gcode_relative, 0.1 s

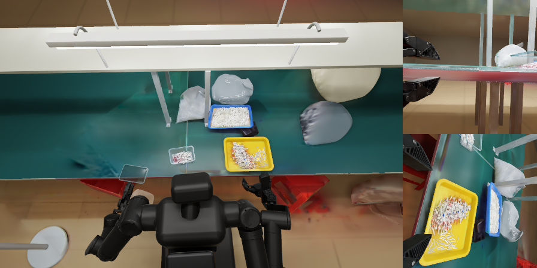R 260 -346 204, 77 19 -60, 24 -97 0, 108. L 276 434 3, 99 -16 -2, -3 -3 -100, 36. Camera -118 -42 1414, 48 -1 -88, -2 -100 0

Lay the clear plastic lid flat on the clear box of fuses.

T2 G91 G1 X1.9 Y-1.0 Z-0.6 A0.4 B-0.2 C-0.4 S35.1
